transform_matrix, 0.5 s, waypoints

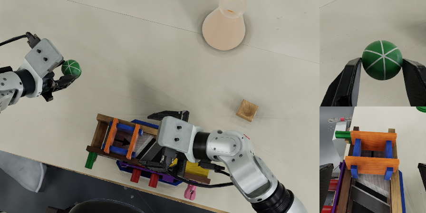R 229 6 162, -1 88 -47, 100 0 -1, 81. L 339 204 126, 56 -45 -70, -61 -80 3, 38. Camera 102 -44 918, 25 6 -97, 22 -98 0
right matrix: 0.003 1.000 -0.005 0.229 0.472 0.003 0.882 0.006 0.882 -0.005 -0.472 0.162; gripper: 0.081
left matrix: 0.570 -0.605 0.556 0.339 -0.407 -0.796 -0.448 0.204 0.714 0.029 -0.700 0.126; gripper: 0.038

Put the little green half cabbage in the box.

right matrix: -0.001 1.000 -0.006 0.229 0.467 0.006 0.884 0.007 0.884 -0.002 -0.467 0.164; gripper: 0.082
left matrix: 0.253 -0.952 0.174 0.284 -0.611 -0.297 -0.734 0.118 0.750 0.079 -0.657 0.186; gripper: 0.035
